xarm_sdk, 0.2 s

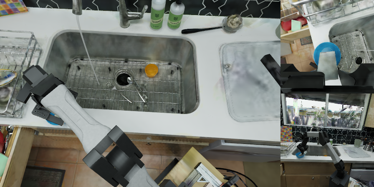R -47 500 321, -18 32 -93, 88 47 -1, 74. Camera -5 151 996, 28 29 -91, 73 -69 0
arm.set_servo_cartesian([-47.4, 500.0, 321.4, -179.5, -21.5, 117.6])
arm.set_gripper_position(850)

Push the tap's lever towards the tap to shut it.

arm.set_servo_cartesian([-47.5, 503.2, 341.0, -180.7, -23.9, 118.1])
